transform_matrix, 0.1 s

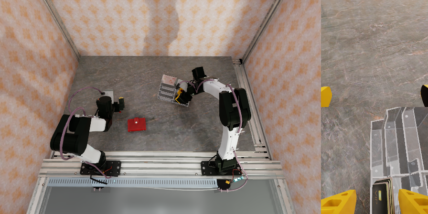R 399 -101 62, 13 66 -74, 95 -30 -10, 45. L 372 289 65, 88 9 -47, 8 -100 -3, 93. Camera -165 1 938, 49 0 -87, 1 -100 0
right matrix: 0.285 0.950 0.129 0.399 0.686 -0.296 0.665 -0.101 0.669 -0.101 -0.736 0.062; gripper: 0.045
left matrix: 0.474 0.084 0.877 0.372 0.014 -0.996 0.088 0.289 0.881 -0.030 -0.473 0.065; gripper: 0.093

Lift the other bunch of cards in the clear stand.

right matrix: 0.283 0.951 0.128 0.399 0.687 -0.294 0.664 -0.101 0.669 -0.100 -0.736 0.062; gripper: 0.040
left matrix: 0.473 0.084 0.877 0.372 0.014 -0.996 0.089 0.289 0.881 -0.030 -0.472 0.065
